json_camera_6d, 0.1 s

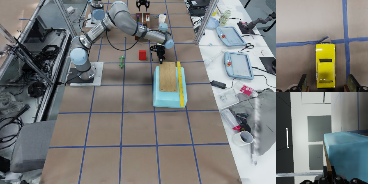R 187 -234 1155, -7 87 -49, 1 49 87, 7. L 52 -891 1559, 1 49 87, 100 4 -4, 70. Camera 997, -1 -49 -87
{"right": {"position": [0.187, -0.234, 1.155], "rotation": [-0.998, -0.055, 0.044, 0.011, 0.495, 0.869], "gripper": 0.007}, "left": {"position": [0.052, -0.891, 1.559], "rotation": [0.056, -0.871, 0.489, 0.998, 0.044, -0.036], "gripper": 0.070}}

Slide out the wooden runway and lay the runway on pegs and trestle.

{"right": {"position": [0.186, -0.236, 1.152], "rotation": [-0.998, -0.054, 0.045, 0.012, 0.495, 0.869], "gripper": 0.000}, "left": {"position": [0.052, -0.891, 1.559], "rotation": [0.055, -0.871, 0.489, 0.998, 0.044, -0.034], "gripper": 0.070}}
